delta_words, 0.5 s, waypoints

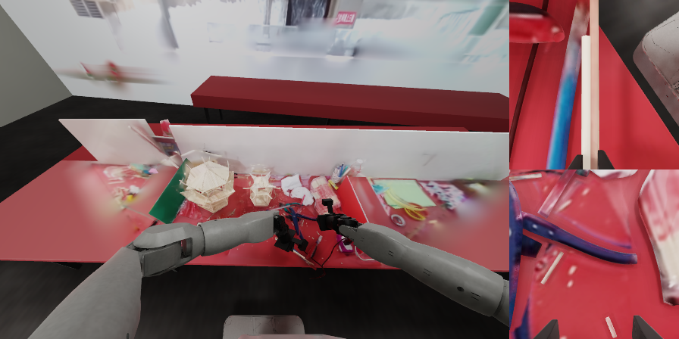R 338 763 374, -7 83 56, 99 0 12, 38. L 180 836 256, 43 87 -26, -55 2 -83, 8. Base. Camera 904, 0 73 68, 100 0 0

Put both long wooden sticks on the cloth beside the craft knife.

R right 0 tipaway 0 open 1 L left 1 down 31 near 7 tipaway 0 close 8
